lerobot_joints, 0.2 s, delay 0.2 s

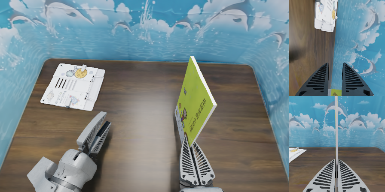R joints -130 -5 -6 -141 0 -9 -5, 394 -177 143, 95 7 -31, 6 -100 -2, 5. L joints 116 -3 8 -130 -91 11 13, 447 74 128, 92 -27 -28, 32 9 94, 43. Camera 334 -60 563, 43 2 -90, 4 -100 -1
{"right_j1.pos": -130.2, "right_j2.pos": -5.4, "right_j3.pos": -6.3, "right_j4.pos": -141.5, "right_j5.pos": 0.1, "right_j6.pos": -9.1, "right_j7.pos": -5.0, "right_grip.pos": 4, "left_j1.pos": 116.2, "left_j2.pos": -3.0, "left_j3.pos": 8.3, "left_j4.pos": -130.0, "left_j5.pos": -91.0, "left_j6.pos": 10.7, "left_j7.pos": 12.6, "left_grip.pos": 36}

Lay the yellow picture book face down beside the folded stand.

{"right_j1.pos": -116.2, "right_j2.pos": -12.3, "right_j3.pos": -8.9, "right_j4.pos": -140.1, "right_j5.pos": -10.8, "right_j6.pos": -21.9, "right_j7.pos": -3.7, "right_grip.pos": 0, "left_j1.pos": 114.7, "left_j2.pos": -5.7, "left_j3.pos": 14.1, "left_j4.pos": -126.5, "left_j5.pos": -85.0, "left_j6.pos": 8.0, "left_j7.pos": 10.7, "left_grip.pos": 37}
